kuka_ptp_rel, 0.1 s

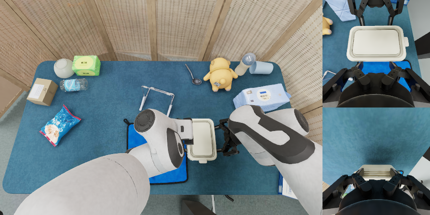R joints -11 2 7 -149 40 139 1, 409 -212 101, -5 44 -90, -99 -11 0, 85. L joints -33 9 -7 -143 -65 161 61, 393 -74 100, 6 -44 -90, -99 -11 -1, 85. Camera 246 8 849, 35 4 -94, 12 -99 0

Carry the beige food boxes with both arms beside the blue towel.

R: PTP_REL {A1 -1.06, A2 0.59, A3 -1.11, A4 0.72, A5 -1.14, A6 -0.78, A7 -1.07}
L: PTP_REL {A1 -0.93, A2 1.40, A3 -0.47, A4 1.62, A5 0.82, A6 0.72, A7 -1.98}
